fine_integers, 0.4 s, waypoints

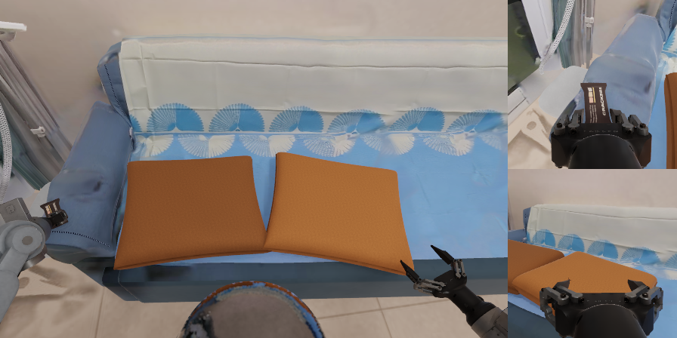R 297 -448 263, 89 37 -28, 40 -92 3, 102. L 438 600 203, 60 34 -73, 50 -87 1, 48. Camera 2 4 1020, 61 -2 -79, -1 -100 2
29657,-44754,26283,-22955,-5016,-17383,10180,43812,60000,20258,-26651,-7212,-10655,4751

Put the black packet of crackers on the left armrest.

29657,-44754,26283,-22955,-5016,-17383,10180,43795,60090,19395,-26633,-7164,-10603,328
